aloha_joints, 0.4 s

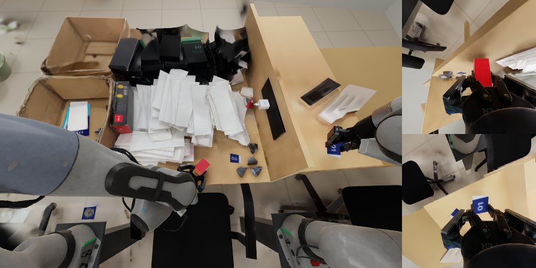R joints -9 -47 -2 -160 -2 113 11, 289 -509 274, -1 1 -100, 36 93 0, 45. L joints -23 26 -40 -139 143 142 -144, 269 -49 52, 54 -53 -65, 71 70 2, 43. Camera 124 -26 793, 40 -4 -92, -4 -100 3
[-0.393, 0.445, -0.690, -2.420, 2.498, 2.487, -2.519, 0.49, -0.161, -0.827, -0.041, -2.801, -0.034, 1.978, 0.192, 0.51]

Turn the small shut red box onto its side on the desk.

[-0.372, 0.479, -0.709, -2.406, 2.543, 2.481, -2.535, 0.76, -0.161, -0.827, -0.041, -2.801, -0.034, 1.978, 0.192, 0.06]
